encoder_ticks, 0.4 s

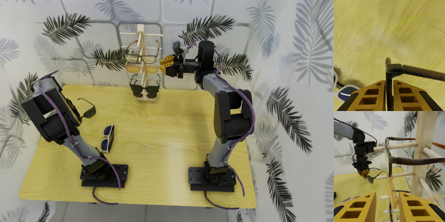R joints 9 98 66 22 -78 -4, 375 -8 292, 6 100 -3, 99 -6 -11, 21. L joints 38 97 67 -67 1 -91, 212 391 81, -9 -9 -99, 77 62 -13, 5. Camera -195 -49 871, 52 2 -86, 4 -100 0
2149,3165,2803,2296,1166,2006,21,2476,3157,2814,1284,2057,1012,5

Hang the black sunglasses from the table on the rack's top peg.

2126,2968,2703,2011,1215,1726,22,2418,2990,2725,1230,2090,1083,0
